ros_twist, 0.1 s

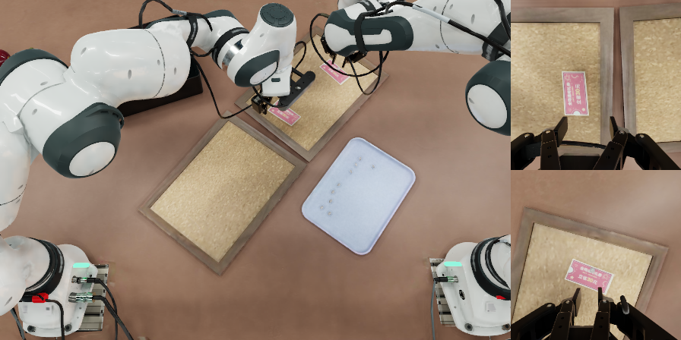R 600 -227 74, 2 -2 -100, -42 -91 1, 29. L 460 -21 72, -1 1 -100, -74 68 1, 65. Camera -91 12 1038, 34 1 -94, 0 -100 -1

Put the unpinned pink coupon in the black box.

right_twist: {linear: {x: 0.029, y: -0.032, z: -0.027}, angular: {x: 0.00, y: 0.01, z: -0.66}}
right_gripper: {position: 0.029}
left_twist: {linear: {x: 0.017, y: -0.025, z: -0.016}, angular: {x: 0.00, y: 0.00, z: 0.00}}
left_gripper: {position: 0.065}
